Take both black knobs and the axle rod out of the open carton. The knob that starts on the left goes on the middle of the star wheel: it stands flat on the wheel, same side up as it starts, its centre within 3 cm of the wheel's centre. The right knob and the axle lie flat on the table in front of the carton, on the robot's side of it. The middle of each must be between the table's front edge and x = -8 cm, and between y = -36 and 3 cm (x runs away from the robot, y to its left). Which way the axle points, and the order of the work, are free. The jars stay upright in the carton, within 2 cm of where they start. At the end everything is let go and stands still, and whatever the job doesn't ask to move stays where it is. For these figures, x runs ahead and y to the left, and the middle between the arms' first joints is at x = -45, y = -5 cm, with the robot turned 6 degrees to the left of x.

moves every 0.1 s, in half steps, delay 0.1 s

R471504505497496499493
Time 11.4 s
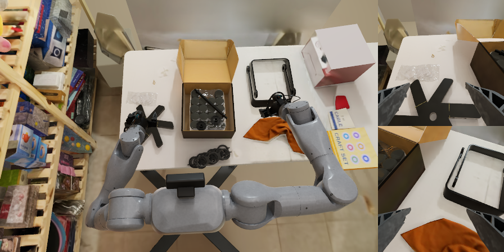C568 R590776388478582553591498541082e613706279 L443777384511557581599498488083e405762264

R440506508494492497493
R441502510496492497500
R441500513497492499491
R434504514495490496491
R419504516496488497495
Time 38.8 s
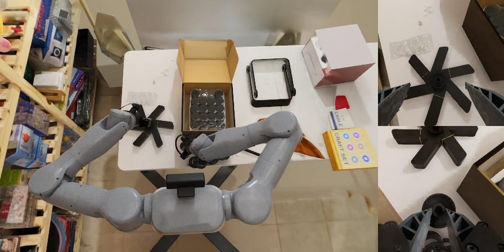C568 R488799345466589529564499577018e579701332 L438777376518588545593500464082e376709289

R503560496e492544502
R503548498e496538500
R503530496
R502524499
R500524500
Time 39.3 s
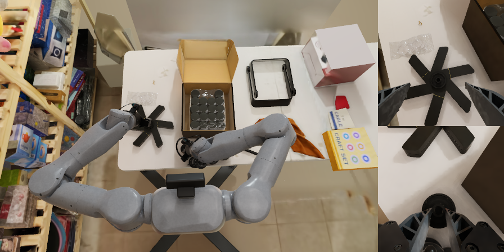C568 R489810345466590529564500577018e576709333 L438777376518588545593500464082e376709289

R502524499
R502520499
R500516500
R500514500
R500514500
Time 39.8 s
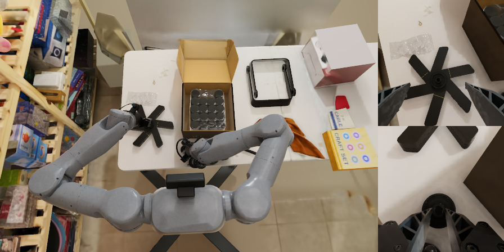C568 R488815346466590528564500577018e575712333 L438777376518588545593500464082e376709289

R502514499
R502514499
R502510499
R502504499
hold
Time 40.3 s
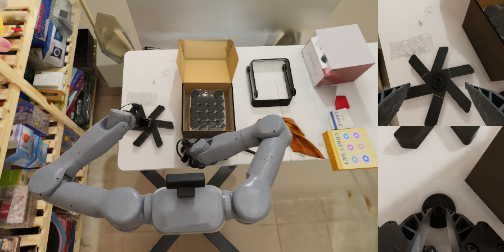C568 R489817346466590528564500577018e574713333 L438777376518588545593500464082e376709289

hold
R500502500499500498515
R500502500499500498515
R500500500500500500511
hold
hold
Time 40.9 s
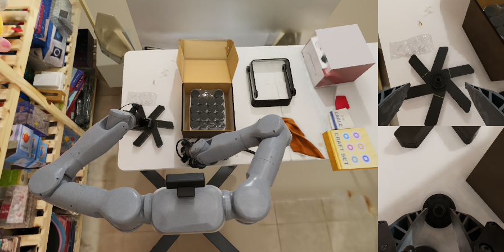C568 R488817345467590528564500577031e574712333 L438777376518588545593500464082e376709289

hold
R505468497
R509436495
R511412496501500502523
R515404494501500502523
R517400493502500499540
R518400495503500501529
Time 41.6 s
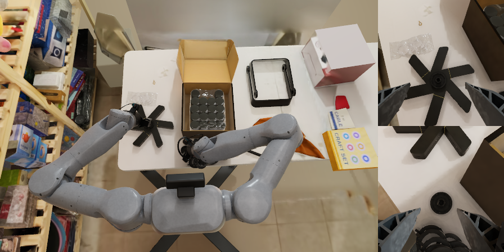C568 R491800342467590527564501577060e581704330 L438777376518588545593500464082e376709289

R509440500503500501515e532482475
R504480507e515504489
hold
hold
hold
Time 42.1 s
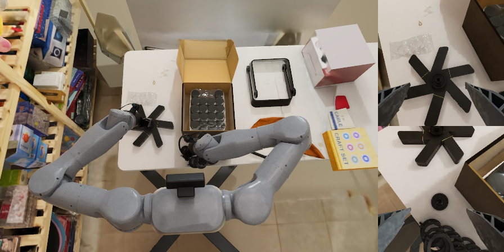C568 R493790342466590528564500577082e586699326 L438777376518588545593500464082e376709289

hold
hold
hold
hold
hold
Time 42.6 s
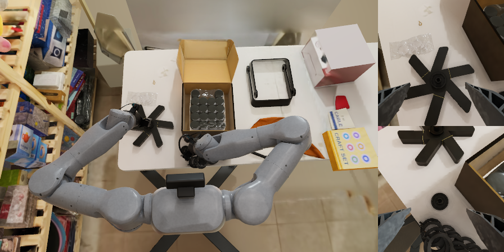C568 R493790342467590528564500577082e586699326 L438777376518588545593500464082e376709289

hold
hold
hold
hold
hold
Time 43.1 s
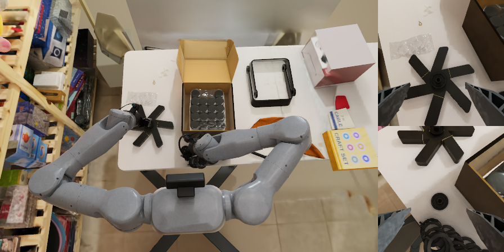C568 R493790342467590528564500577082e586699326 L438777376518588545593500464082e376709289

done
